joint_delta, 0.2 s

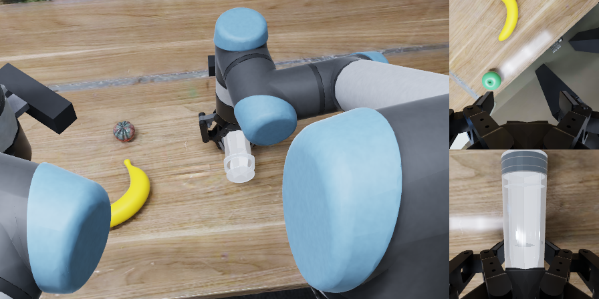R joints -172 -61 103 -132 -90 10, 575 -39 29, 0 0 -100, -4 -100 0, 41. L joints -204 -116 116 -88 -90 18, 328 246 302, -2 1 -100, -68 -73 1, 85. Camera 9 54 878, 55 -7 -84, -12 -99 0

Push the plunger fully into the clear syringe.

R500506501496499499460 L501497499502503501501
